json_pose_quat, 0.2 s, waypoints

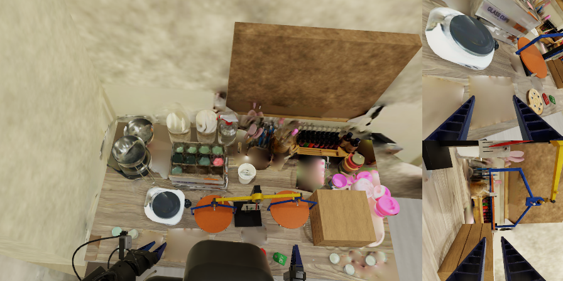R 254 -301 128, 100 2 0, 0 0 100, 24. L 237 190 107, 73 -49 -48, -12 -78 61, 58. Camera 31 14 1301, 48 1 -88, 7 -100 2
{"right": {"position": [0.254, -0.301, 0.128], "rotation": [0.494, 0.497, 0.503, 0.506], "gripper": 0.024}, "left": {"position": [0.237, 0.190, 0.107], "rotation": [0.319, 0.857, 0.077, 0.397], "gripper": 0.058}}

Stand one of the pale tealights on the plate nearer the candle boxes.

{"right": {"position": [0.253, -0.302, 0.128], "rotation": [0.497, 0.497, 0.503, 0.503], "gripper": 0.025}, "left": {"position": [0.222, 0.245, 0.090], "rotation": [0.200, 0.868, 0.021, 0.454], "gripper": 0.062}}
